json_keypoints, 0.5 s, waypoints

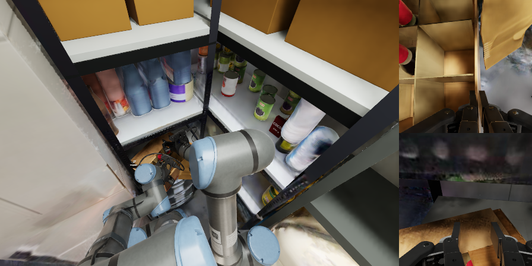R 503 164 246, 68 61 -40, 66 -75 -4, 37. L 336 154 133, 39 -15 -91, -57 -81 -11, 5. Camera -70 18 998, 64 -4 -77, -2 -100 3
{"right": {"points": [421.5, 89.9, 294.2, 484.6, 185.0, 247.5, 522.0, 142.1, 245.4]}, "left": {"points": [289.6, 171.8, 241.9, 328.8, 143.5, 131.3, 343.3, 164.2, 134.1]}}

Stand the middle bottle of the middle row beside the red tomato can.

{"right": {"points": [432.9, 71.5, 219.5, 473.0, 171.2, 158.9, 518.3, 136.6, 158.9]}, "left": {"points": [288.9, 171.1, 241.7, 330.6, 146.0, 131.6, 342.0, 162.2, 134.0]}}
